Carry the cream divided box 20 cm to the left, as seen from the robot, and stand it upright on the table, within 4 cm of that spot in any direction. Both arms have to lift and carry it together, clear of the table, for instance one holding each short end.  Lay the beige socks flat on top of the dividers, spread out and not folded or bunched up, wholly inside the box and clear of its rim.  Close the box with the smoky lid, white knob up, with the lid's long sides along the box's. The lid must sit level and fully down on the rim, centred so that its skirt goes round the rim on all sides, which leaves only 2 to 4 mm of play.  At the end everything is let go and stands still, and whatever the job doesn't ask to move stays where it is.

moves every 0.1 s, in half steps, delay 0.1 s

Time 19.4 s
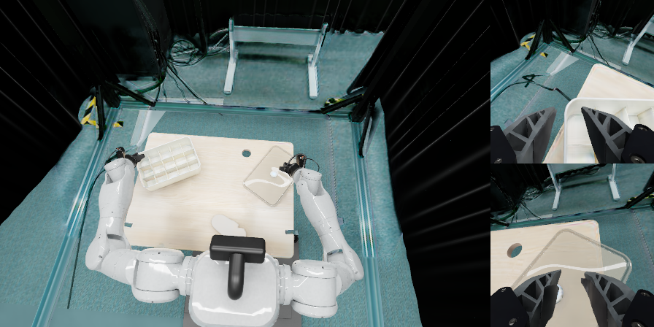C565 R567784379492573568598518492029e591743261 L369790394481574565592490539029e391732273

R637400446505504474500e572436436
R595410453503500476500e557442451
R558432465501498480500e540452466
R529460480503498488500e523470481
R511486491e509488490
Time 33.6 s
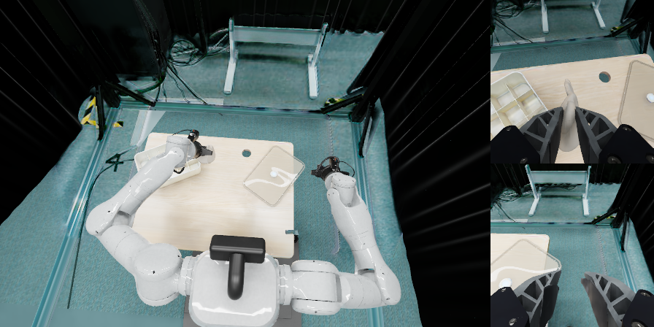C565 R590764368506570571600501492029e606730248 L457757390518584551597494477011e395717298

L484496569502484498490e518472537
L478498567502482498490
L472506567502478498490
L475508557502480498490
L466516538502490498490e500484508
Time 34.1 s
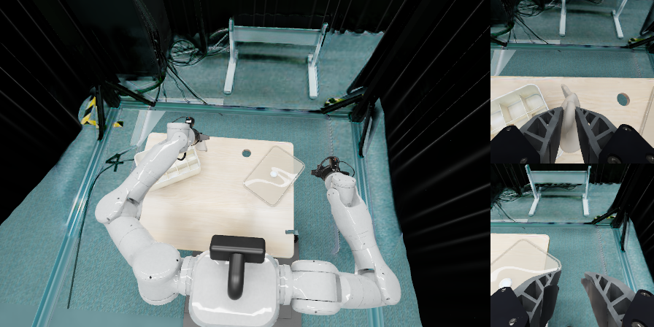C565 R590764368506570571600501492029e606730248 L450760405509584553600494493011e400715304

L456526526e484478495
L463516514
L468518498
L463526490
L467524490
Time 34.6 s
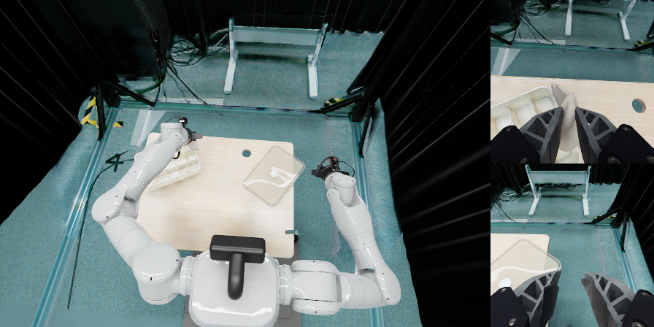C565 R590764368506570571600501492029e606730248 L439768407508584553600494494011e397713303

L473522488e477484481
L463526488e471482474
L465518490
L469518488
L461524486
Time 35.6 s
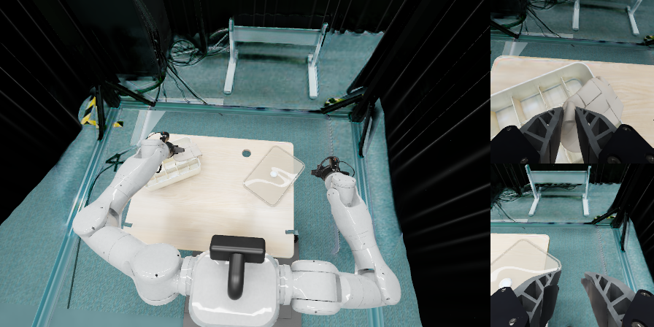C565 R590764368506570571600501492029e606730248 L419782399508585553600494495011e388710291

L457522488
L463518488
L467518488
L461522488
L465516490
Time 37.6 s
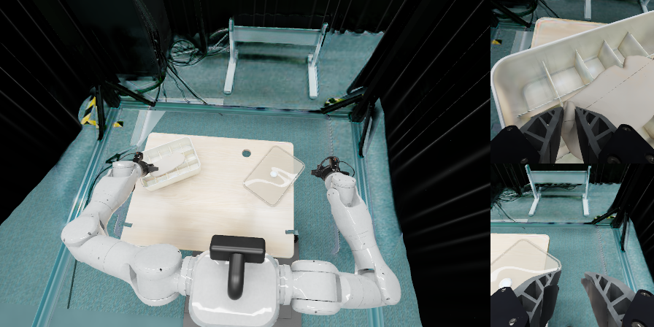C565 R590764368506570571600501492029e606730248 L388802386508584553600493495011e383709282

L496500504
L500498504
L502498504
L504496504
L504496504
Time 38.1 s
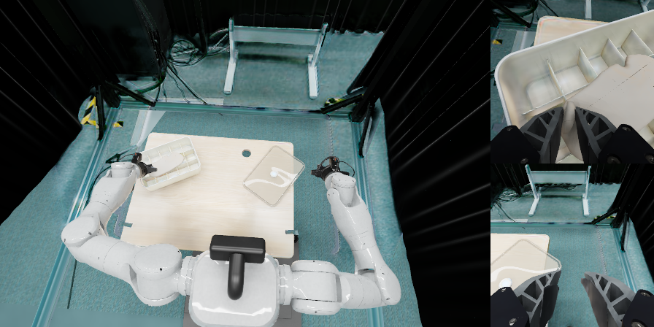C565 R590764368506570571600501492029e606730248 L387803386508584553600493495011e383709282

L506496504
L506496504
L504496504
L504496504
L502496504
L502498502
L502498502
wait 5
L500500500500500500520
L500500500500500500520
L500500500500500500515
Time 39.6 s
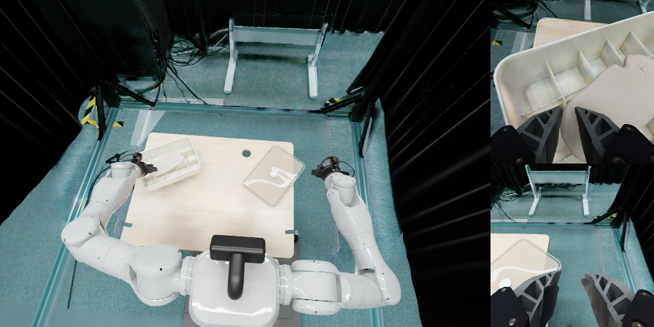C565 R590764368506570571600501492029e606730248 L387803387509584554600493494027e382709282

hold
hold
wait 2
L502476500
L504454500
L524432503
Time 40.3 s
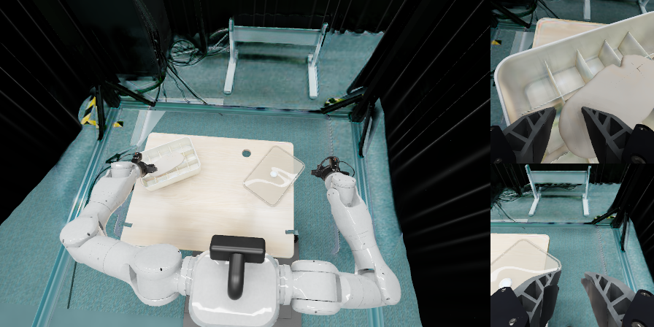C565 R590764368506570571600501492029e606730248 L388799386509584554600493494030e382707281

L548426501
L578424498
L594428497
L602432496
L600436496
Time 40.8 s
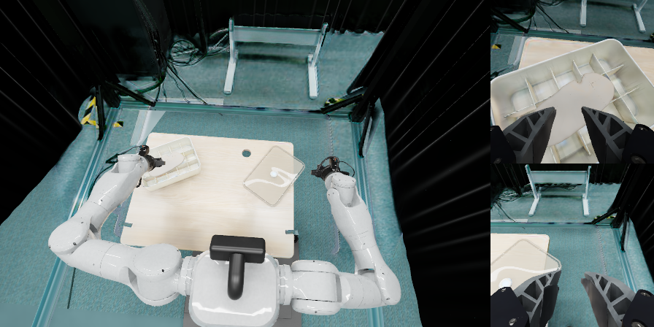C565 R590764368506570571600501492029e606730248 L406781385508584553600493495030e380702278

L582446499
L568456500
L536476500
L514492501
hold
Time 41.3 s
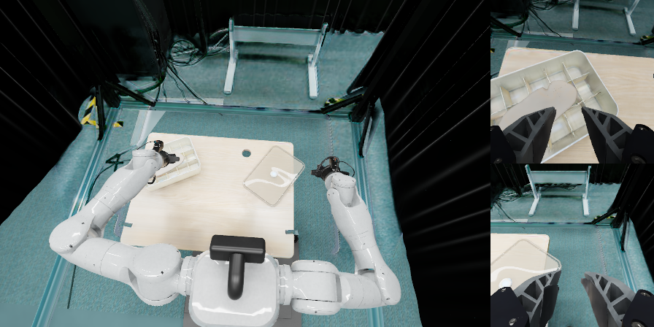C565 R590764368506570571600501492029e606730248 L419772385509584554600493494030e380703280

hold
L504504502e502504504
L516514509e507512514
L535530516500504502500e517524527
L553546523500506502500e526536540
L573558526500506502500e535548548
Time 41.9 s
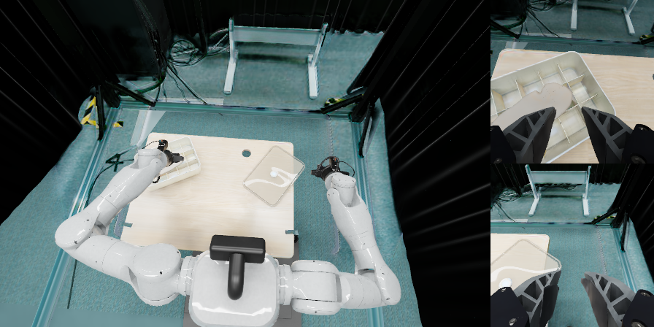C565 R590764368506570571600501492029e606730248 L426777388510583554599494492030e384708285

L591566525500506502500e547556555
L613574522500508502500e561564558
L629576519500510504500e575568558
L646576512500510502500e587568557
L658572503500510502500e597566550
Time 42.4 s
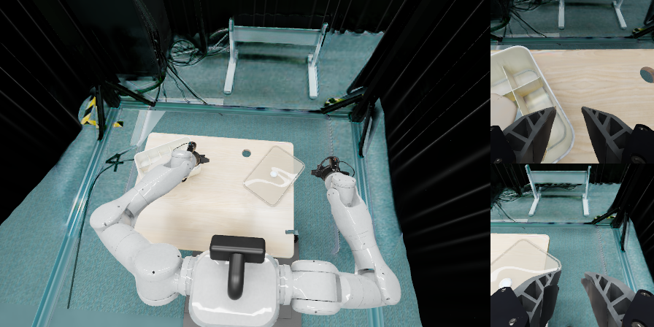C565 R590764368506570571600501492029e606730248 L457794395512583555599496485030e401723298

L667566491502512502500e606564542
L675556480504512502500e612560532
L676546470504512502500e617554523
L676534462504512500500e619544513
L667522455504510500500e614536504
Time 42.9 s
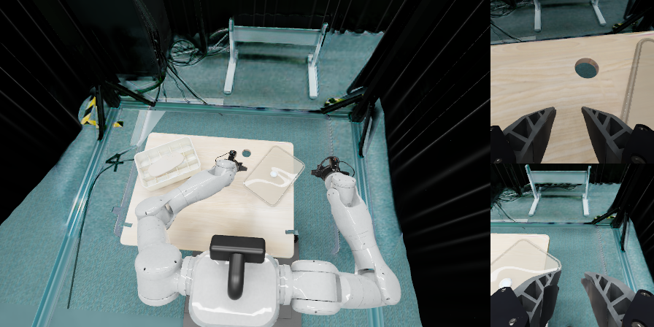C565 R590764368506570571600501492029e606730248 L502805391516580557597499474030e428736306

L655510453504510500500e608526498
L641502452504508500500e599520492
L619496455506506500500e585512489
L596494459504506498500e565508488
L568494470502504498500e547504491
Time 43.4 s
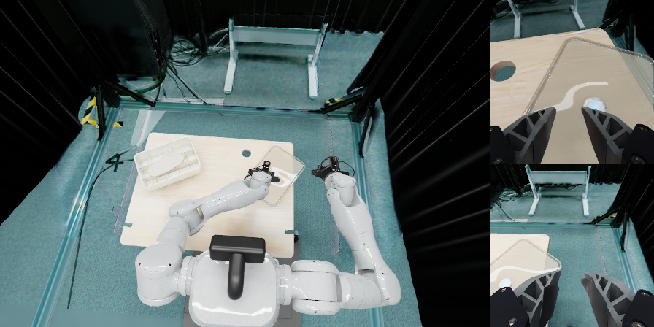C565 R590764368506570571600501492029e606730248 L536804380521577560594500467030e451742306

L537496482e526502493
L512500493e510502497
L500504498
L498504498
hold
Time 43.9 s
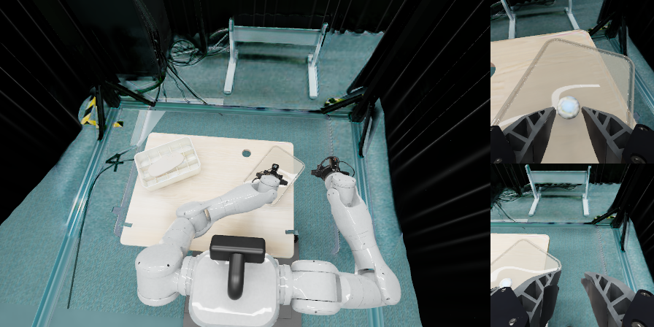C565 R590764368506570571600501492029e606730248 L541804377522577560594499467030e456742305

hold
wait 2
L502510506502502500526
L503518512502502500526
L505528514500500502514
L507526516
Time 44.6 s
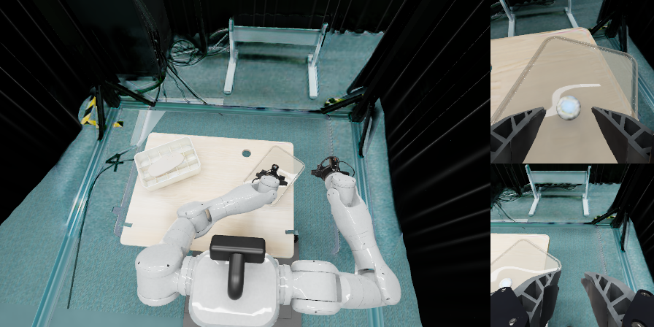C565 R590764368506570571600501492029e606730248 L542808379522577560594500466055e458742305

L505522514
L501520512
L501516510
L502514508
L502508506
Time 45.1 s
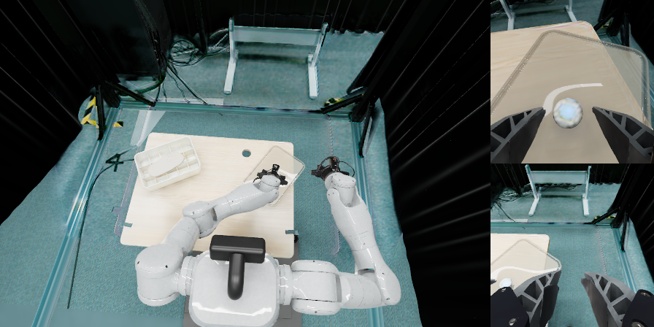C565 R590764368506570571600501492029e606730248 L543813381521577560594500467055e462741305

L500508504
L500508502
L500508502
L502508500
L502508500
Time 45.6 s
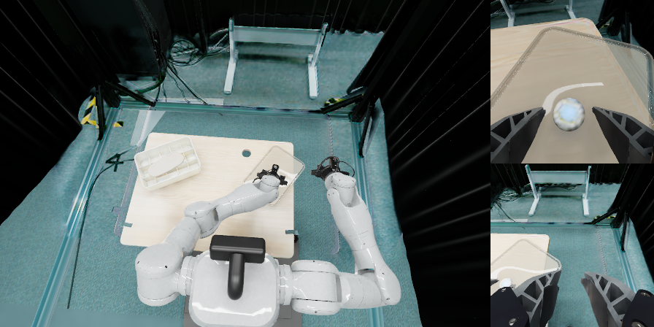C565 R590764368506570571600501492029e606730248 L542815382521577561594500467055e463740304

L502504500
hold
hold
hold
L500502500500500500460
L500502500500500500460
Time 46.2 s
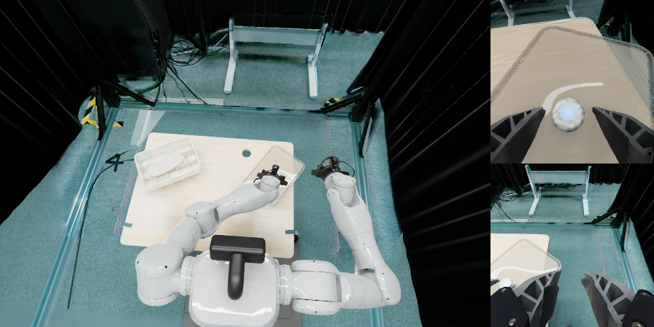C565 R590764368506570571600500492029e606730248 L543815382521576561594500467042e464740304

L498502500500500500460
L498502500500500500464
L500500500500500500464
L500500500500500500464
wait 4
L492484500
L486466501
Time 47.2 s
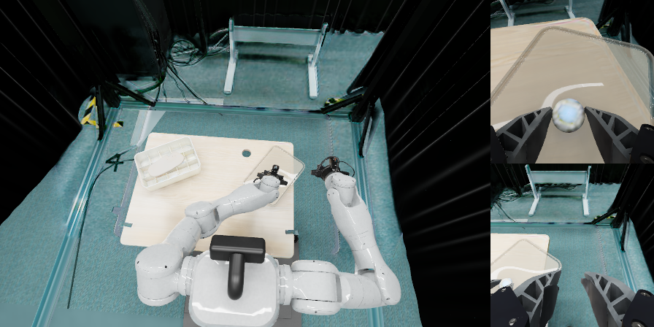C565 R590764368506570571600500492029e606730248 L542815382521577560594500466037e461740305

L478442505
L472428506
L447426513502504498490
L427428514502508498490
L423444516502506498490
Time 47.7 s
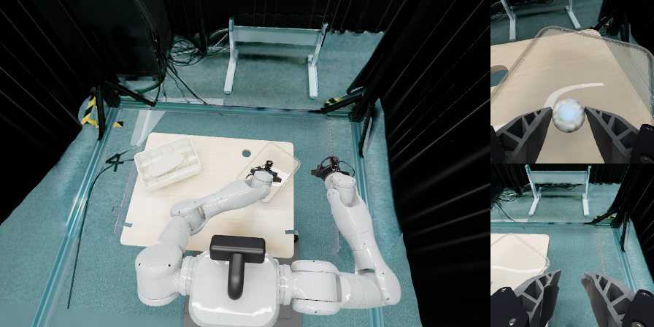C565 R590764368506570571600500492029e606730248 L529801382522578559593501463037e447741306

L433458512502506496490
L437466510502508498490
L457474510502506498490
L459474510502506498490
L445472509502506498490
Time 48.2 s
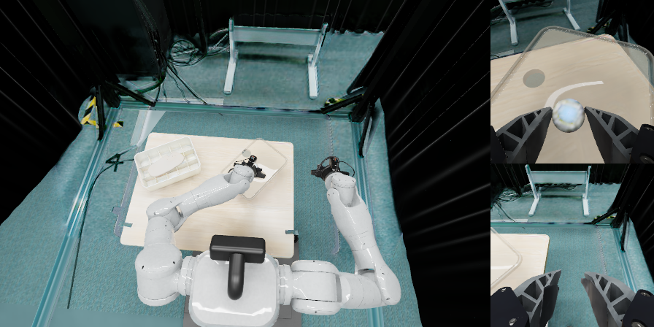C565 R590764368506570571600500492029e606730248 L515796383528578557590499457037e429738306

L427470516504504500490
L455476511
L455478511502504498490
L443478509502508498490
L425476518
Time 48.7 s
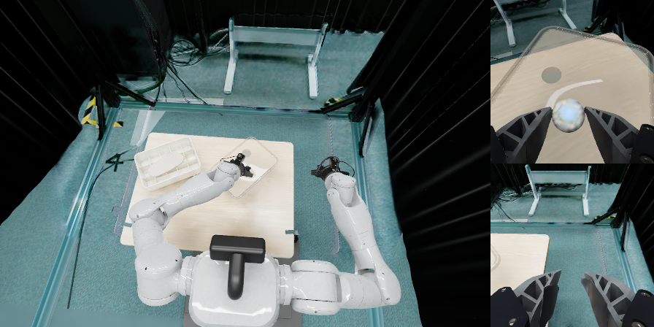C565 R590764368506570571600500492029e606730248 L499792385530577556588500453037e416733304

L453480511502502500490
L455482511502506500490
L441484513504510498490
L423486516504508500490
L451490509
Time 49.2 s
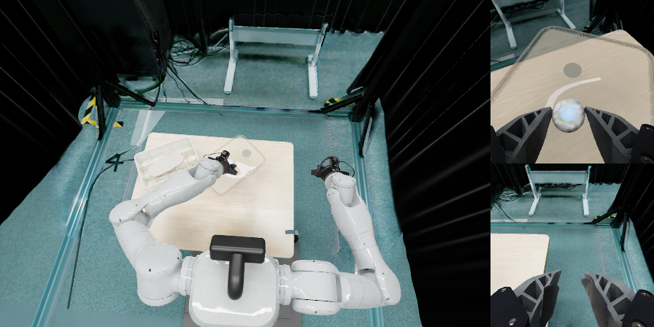C565 R590764368506570571600500492029e606730248 L484790386534577554585499447037e404727300

L453490511502504500490
L443490509502508498490
L423490516504506502490
L449492513
L451492513502502500490
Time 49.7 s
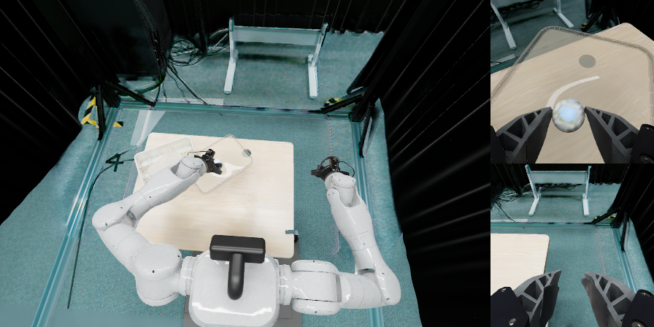C565 R590764368506570571600500492029e606730248 L470790387536578552582500443037e395720295

L441492511502506498490
L421492516504506500490
L447492513
L449494513502504502490
L441492511502506500490
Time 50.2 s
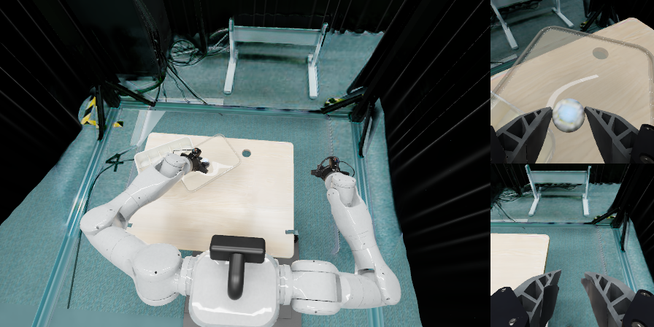C565 R590764368506570571600500492029e606730248 L457790388541577549578499437037e390715292

L421492516504504502490
L447492513
L449494513502504500490
L441492513502508498490
L419494515502506502490
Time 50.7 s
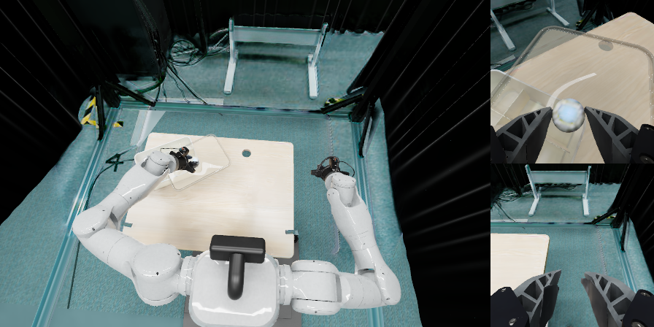C565 R590764368506570571600500492029e606730248 L441790389543577547575499433037e387711289

L447492513
L449492513502502500490
L441492513502506498490
L421494516504506502490
L445494513
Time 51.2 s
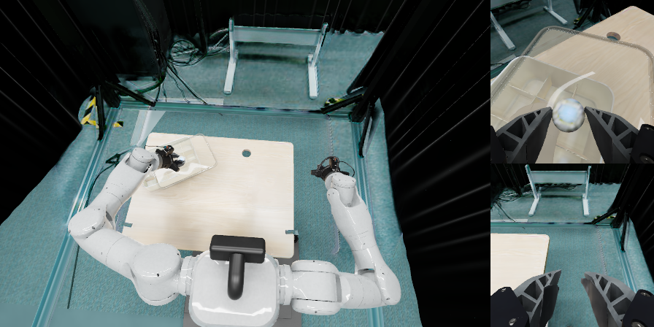C565 R590764368506570571600500492029e606730248 L425790391546577544570499429037e386709289

L451496511502504500490
L453498509502508500490
L449498513502504502490
L471496510502504500490
L479500511
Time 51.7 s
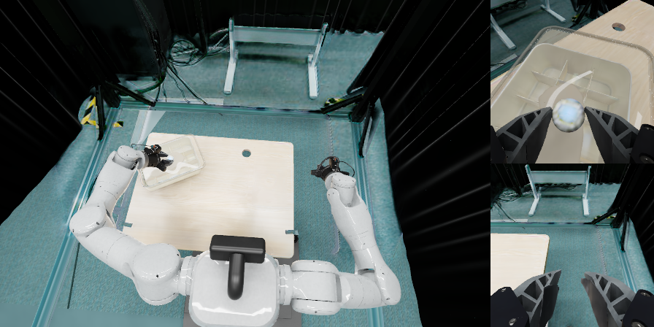C565 R590764368506570571600500492029e606730248 L414790392547577542567499426037e387709291

L481504509
L481504509
L486504507
L492500508
L498502506
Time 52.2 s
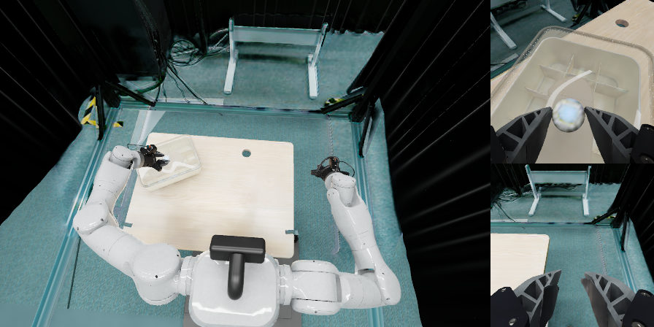C565 R590764368506570571600500492029e606730248 L409792392547577543567500426037e388710292

L502506506
L502508504
L502510502
L502508504
L504502504
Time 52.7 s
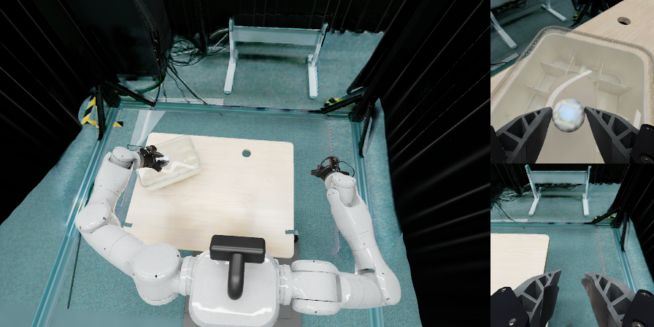C565 R590764368506570571600500492029e606730248 L409795393547577543567500426037e389711293

L504498504
L502498504
L502498504
L504496504
L502496502
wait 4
L498504500
L498508500
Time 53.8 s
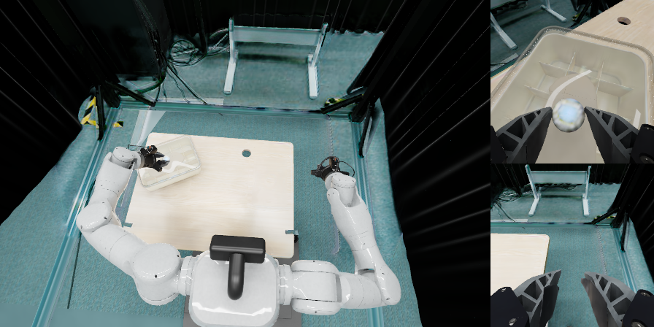C565 R590764368506570571600500492029e606730248 L409794393548577543567500426037e389711294

L498512500
L500512500
L500512500
L500512498
L500510498
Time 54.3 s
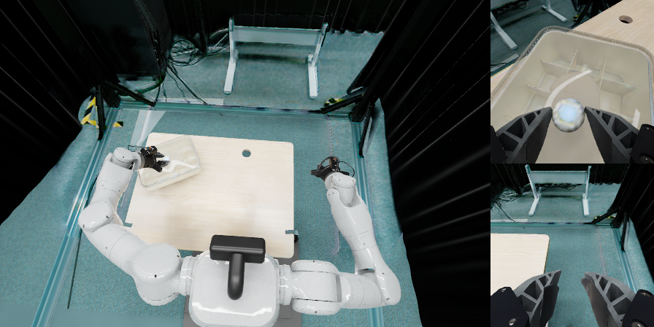C565 R590764368506570571600500492029e606730248 L409796393548576543567500426037e390712294

L500506498
L500504498
L500504498
L500504498
L502504498
L502504498
L500502498
L500502498
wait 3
L500502498500498500520
L500502498500498500520
L500502498498500500516
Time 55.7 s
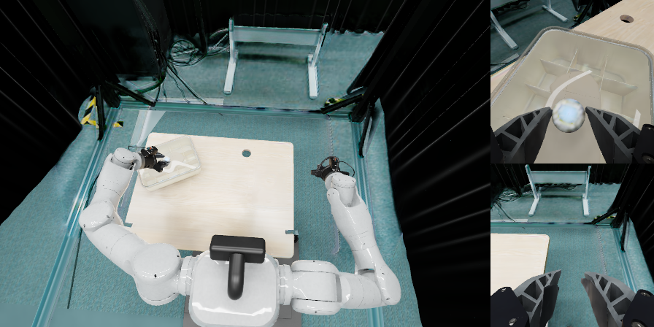C565 R590764368506570571600500492029e606730248 L409797394547576544567500426053e390713294

hold
hold
hold
hold
L498488500
L498472498
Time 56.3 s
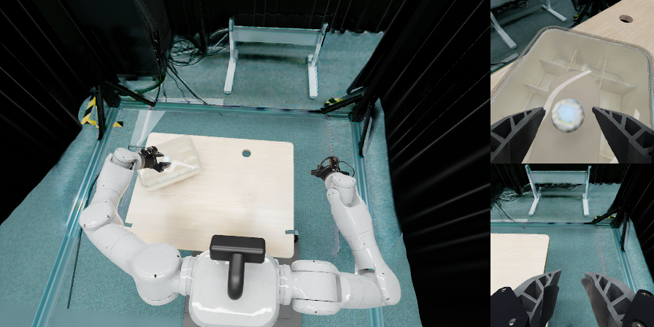C565 R590764368506570571600500492029e606730248 L409797393547577543567500426055e389711293

L496452498
L496436504
L488412497
L481392489
L477400489
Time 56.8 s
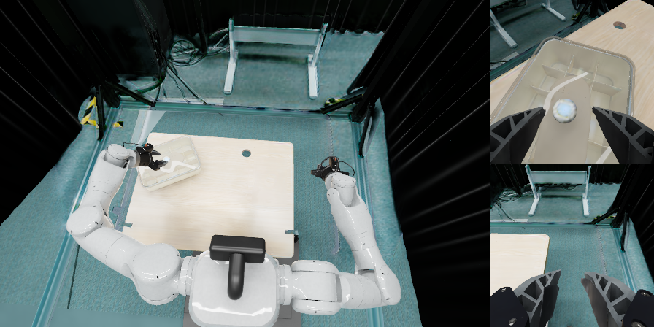C565 R590764368506570571600500492029e606730248 L406782389547578542568499426055e385706289

L484418493
L494452498
L500474506
L502488506
L500490506
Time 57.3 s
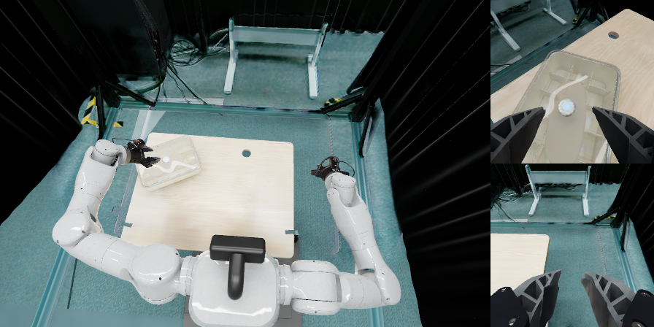C565 R590764368506570571600500492029e606730248 L403772388547577542567499426055e381701284

L502490506
L502490506
L502492504
L502494502
L500496502
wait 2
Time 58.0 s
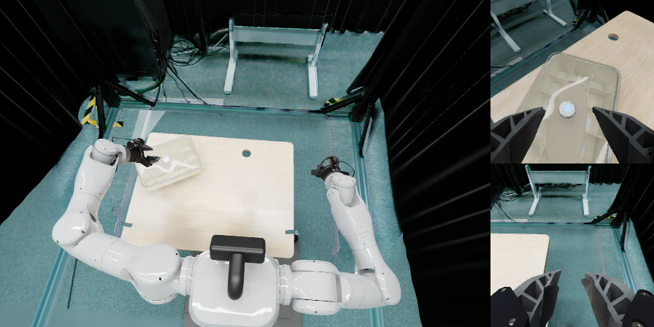C565 R590764368506570571600500492029e606730248 L404771388547577543567500426055e381701284

hold
hold
hold
hold
hold
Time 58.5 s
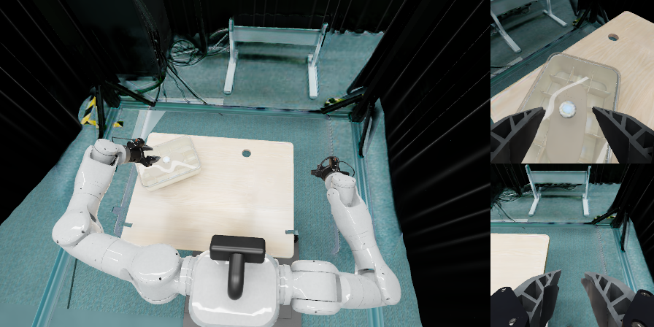C565 R590764368506570571600500492029e606730248 L404771388547577543567500426055e381701284

hold
hold
hold
hold
hold
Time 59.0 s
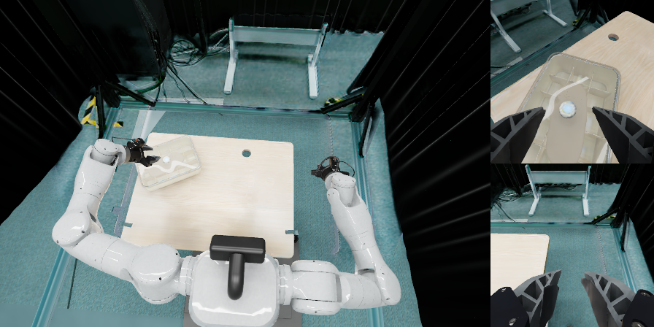C565 R590764368506570571600500492029e606730248 L404771388547577543567500426055e381701284

hold
hold
hold
hold
hold
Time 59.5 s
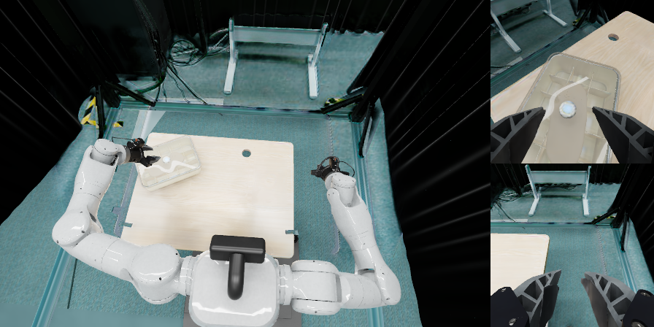C565 R590764368506570571600500492029e606730248 L404771388547577543567500426055e381701284

done
